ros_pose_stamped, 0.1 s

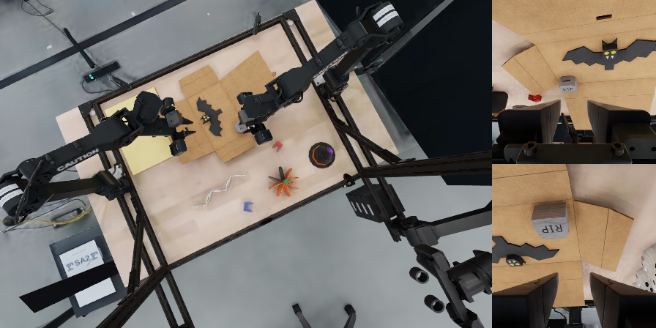R -13 -74 103, 1 60 -80, -100 3 2, 31. L 59 99 137, -12 -67 -73, 99 -14 -4, 30. Camera -201 4 871, 8 -3 -100, -43 -90 -1
right_pose: {position: {x: -0.0126, y: -0.0738, z: 0.1032}, orientation: {x: -0.658, y: 0.684, z: 0.224, w: 0.220}}
right_gripper: {position: 0.0308}
left_pose: {position: {x: 0.0589, y: 0.0990, z: 0.1371}, orientation: {x: 0.699, y: 0.615, z: -0.287, w: 0.226}}
left_gripper: {position: 0.0304}

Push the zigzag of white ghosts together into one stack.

right_pose: {position: {x: -0.0162, y: -0.0714, z: 0.1023}, orientation: {x: -0.657, y: 0.686, z: 0.223, w: 0.219}}
right_gripper: {position: 0.0302}
left_pose: {position: {x: 0.0588, y: 0.0990, z: 0.1371}, orientation: {x: 0.700, y: 0.614, z: -0.287, w: 0.225}}
left_gripper: {position: 0.0302}
